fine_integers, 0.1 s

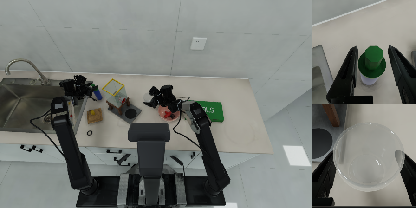R 487 28 100, 44 75 -49, 86 -52 -2, 70. L 555 389 150, 80 -42 -42, -46 -89 0, 40. Camera -95 -14 981, 52 -1 -85, 0 -100 1
48665,2769,9997,-20475,-11391,-11837,7024,55513,38916,15021,23787,-5806,15215,3993

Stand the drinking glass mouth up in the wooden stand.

46235,5758,10124,-19902,-11998,-11544,2878,55518,38919,15028,23788,-5807,15218,4128
